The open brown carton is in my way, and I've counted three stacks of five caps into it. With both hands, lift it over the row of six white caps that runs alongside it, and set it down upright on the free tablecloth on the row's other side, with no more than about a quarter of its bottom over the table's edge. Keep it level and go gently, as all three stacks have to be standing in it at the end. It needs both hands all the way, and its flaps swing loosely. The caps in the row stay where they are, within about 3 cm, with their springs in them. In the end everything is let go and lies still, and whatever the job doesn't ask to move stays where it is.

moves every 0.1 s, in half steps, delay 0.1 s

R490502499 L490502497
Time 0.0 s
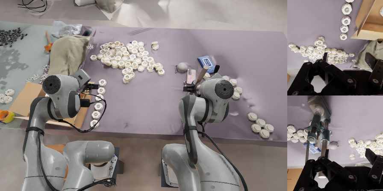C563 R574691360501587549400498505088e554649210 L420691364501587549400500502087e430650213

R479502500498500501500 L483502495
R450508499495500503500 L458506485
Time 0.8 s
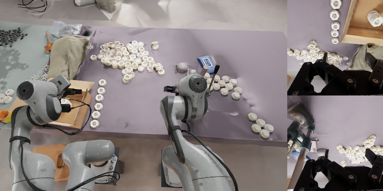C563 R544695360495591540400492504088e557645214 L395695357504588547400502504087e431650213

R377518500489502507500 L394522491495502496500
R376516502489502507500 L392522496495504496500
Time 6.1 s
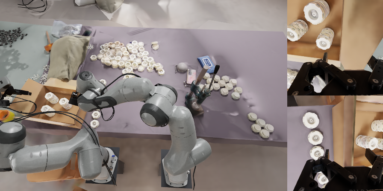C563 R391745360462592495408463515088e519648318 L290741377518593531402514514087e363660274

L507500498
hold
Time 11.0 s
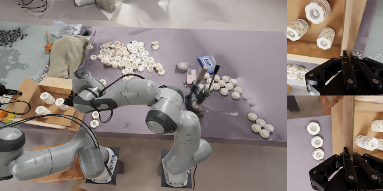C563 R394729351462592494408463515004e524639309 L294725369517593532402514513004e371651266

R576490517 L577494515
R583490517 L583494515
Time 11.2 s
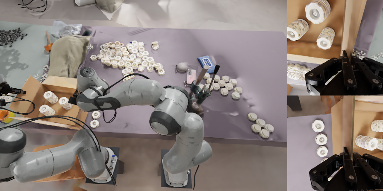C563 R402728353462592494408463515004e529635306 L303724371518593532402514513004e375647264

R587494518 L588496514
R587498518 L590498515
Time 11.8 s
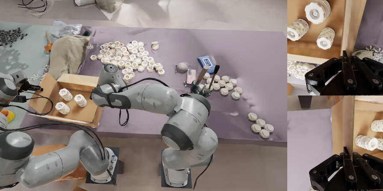C563 R430727359462592494408463515004e540626291 L331723376518593532402514513004e387637259

R588496512 L589500508
R589496510 L590498507500498500496
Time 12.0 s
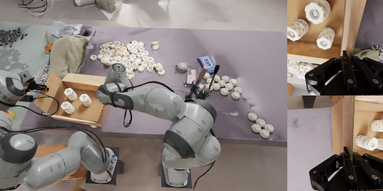C563 R440727360462592494408463515004e542624284 L340723377518593532402514513004e391635257

R588496508500498500496 L589498504
R588496508 L589498502
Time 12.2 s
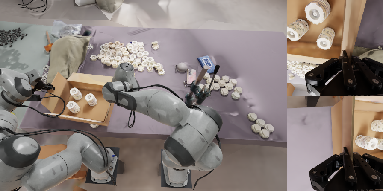C563 R449727361462592494408463515004e543623278 L350723378517593532402514513004e395634255

R590496507 L591496503
R589496504 L591496503
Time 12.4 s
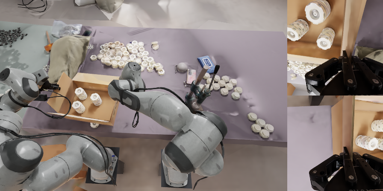C563 R459727362462592494408463515004e544623273 L360723378518593532402514512004e398633252

R587496502 L590496500
R587494502 L590496500502498501496
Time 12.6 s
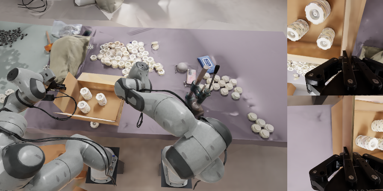C563 R469727362462592494408463515004e545623268 L369723379518593532402514512004e400633250

R588494500 L590496498
R588494500 L590496498
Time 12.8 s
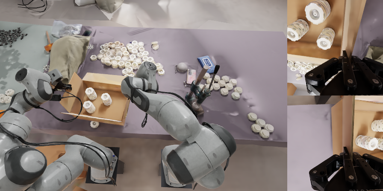C563 R476727363462592494408464514004e546623265 L376724379518593532402514512004e401633248

R589496498499498502496 L590496498
R588496500 L590494498
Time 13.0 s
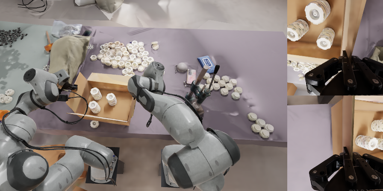C563 R488727363462592494408463514004e547623260 L388724378517593532402514512004e403633245

R589496498 L591494496
R587494495 L591494496502498501496
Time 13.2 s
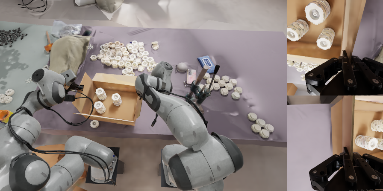C563 R498727363462592493408463514004e548623258 L398724378517593532402514512004e404634243

R587496495 L591494496
R587496497 L590492498
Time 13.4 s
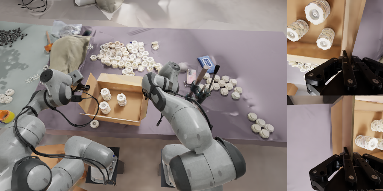C563 R505727362462592493408463514004e549624256 L405724377517593532402514512004e405634242

R582508498 L584504498
R576518496 L580516499
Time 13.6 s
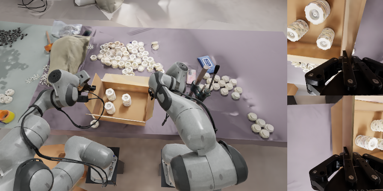C563 R517727362462592493408463514004e549624254 L417724377517593532402514511004e407634241

R559536497 L563534500
R544548501 L549542504
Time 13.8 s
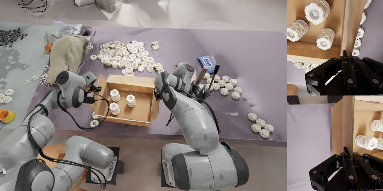C563 R524730361462592493408463514004e550624255 L425727376517593532402514511004e407633242

R524552503 L527546506
R516550503 L519542506
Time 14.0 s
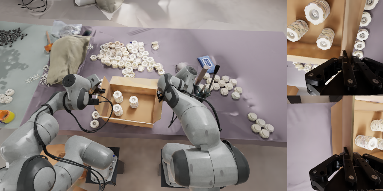C563 R528736361462592493408463514004e550623257 L429733376517593531402514511004e408631245

R506536502 L508532507
R501532502 L504526507
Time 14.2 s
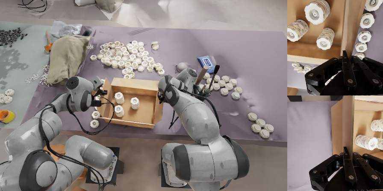C563 R530741361462592493408463514004e551623260 L430738376516593531402514511004e409630248

R499522504 L501516509
R498516501 L502512507
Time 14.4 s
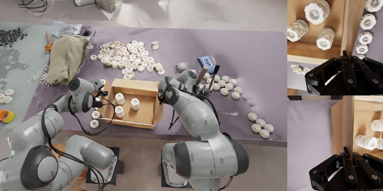C563 R530744361462592493408463514004e551622262 L430741376517593532402514511004e409629251

R498508501 L502502507
R498504499 L501502504
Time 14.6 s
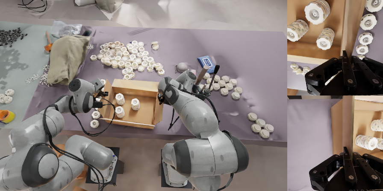C563 R530745362462592493408463514004e551622263 L430742376517593532402514511004e409628252

L503500505
L501500504
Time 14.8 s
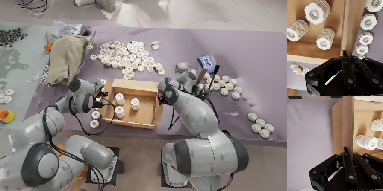C563 R530745362462592494408463514004e551622264 L430742376517593532402514511004e409628252

L501500504
L501500504
L501500504
L501500504
L503500505
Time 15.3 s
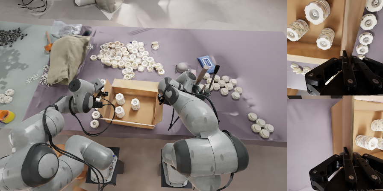C563 R530746362462592494408463514004e552622264 L430742376517593532402514511004e409628252

L503500505
R498500499500498500540 L501500504502500501540
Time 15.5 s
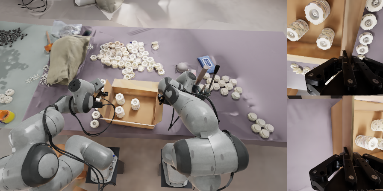C563 R530746362462592493408463514004e552622264 L430742376517593532402514511004e409628252

R498498499500498500540 L501498502502500501540
R500498500500500500540 L501498502500500500540
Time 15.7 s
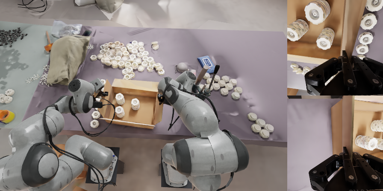C563 R530745362462592493408463513010e552622264 L430742376517593532402514511010e409628252

R506502500500500500540 L501494502500500500540
R507496498500500500540 L500490500500498500540
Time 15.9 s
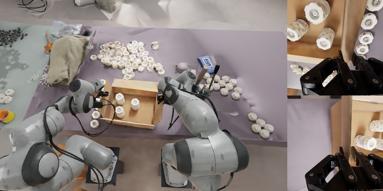C563 R530745362461592493408462513029e552622264 L430742376517593532402514511029e409628253

R506490500500500500540 L497486495500500500540
R512464502500500500540 L493466488500500500540
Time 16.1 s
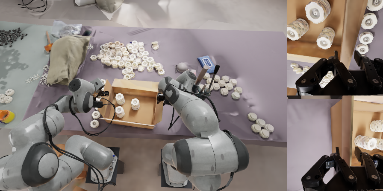C563 R530745362461592493408462513047e552622264 L431741376517593532402514510048e409629252

R518444501501500498536 L489448482500500500535
R521422500501500498527 L487432475500500500525
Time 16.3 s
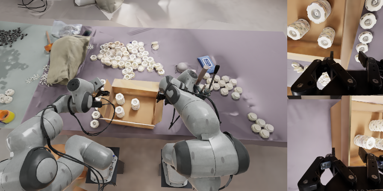C563 R531741362461592493408462513065e552622261 L430738375517593532402514511066e408630247

R519416500498500499518 L485428473499500502516
R515418500498500499508 L486430477499500502507
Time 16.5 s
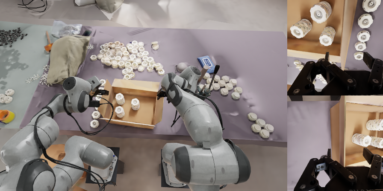C563 R533732362461592494408462513083e551623257 L429730373517593533402515511084e408634240

R514426502 L487434479
R507450498 L493454488
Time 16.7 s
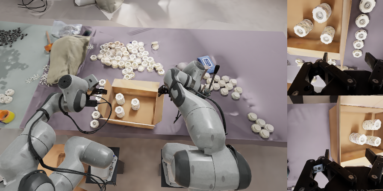C563 R534724363461592493408462513088e551624254 L427723371517593532402514511087e407638233

R505470497 L497470491
R504490499 L499490496
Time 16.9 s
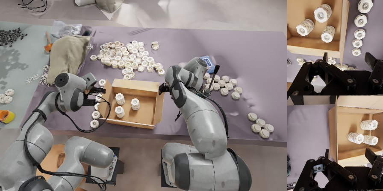C563 R535719363461592493408462513087e551624252 L427719370517593532402514511087e407639231

R502498501 L499496498
R502500499
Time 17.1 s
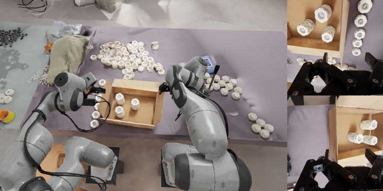C563 R535718363461592493408462513087e551624251 L427718369517593532402514511087e407640230

hold
hold
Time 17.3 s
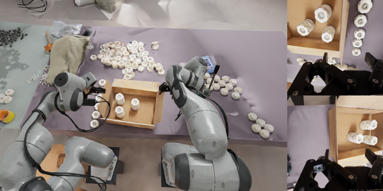C563 R535718363461592493408462513087e551624251 L427718369517593532402514511087e407640230

hold
hold
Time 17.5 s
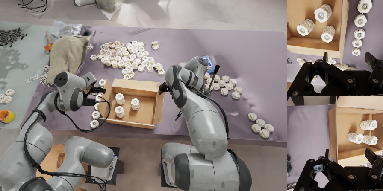C563 R535718363462592493408463513087e551624251 L427718369517593532402514511087e407640230

hold
hold
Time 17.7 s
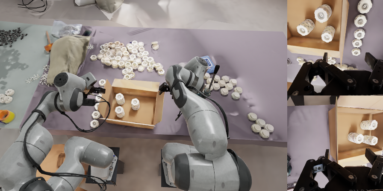C563 R535718363462592493408463513087e551624251 L427718369517593532402514511087e407640230

hold
hold
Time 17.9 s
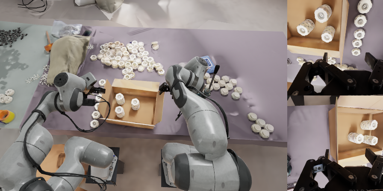C563 R535718363462592493408463513087e551624251 L427718369517593532402514511087e407640230

hold
hold
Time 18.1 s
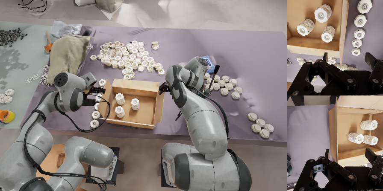C563 R535718363462592493408463513087e551624251 L427718369517593532402514511087e407640230

hold
hold
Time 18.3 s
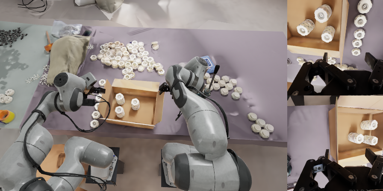C563 R535718363462592493408463513087e551624251 L427718369517593532402514511087e407640230

done
